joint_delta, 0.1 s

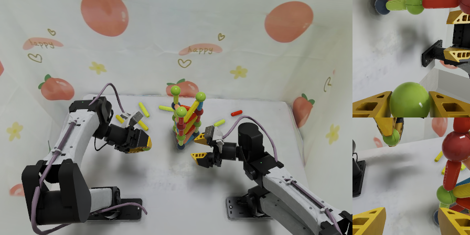R joints 22 45 12 7 -52 -16, 168 -42 152, 23 94 -26, 96 -26 -9, 51. L joints 2 75 54 -81 52 16, 170 126 173, -10 -79 -60, -9 -59 80, 32. Camera -124 20 829, 52 0 -85, -1 -100 -1

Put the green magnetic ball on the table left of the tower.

R396570592343403322501 L534516525470428528495
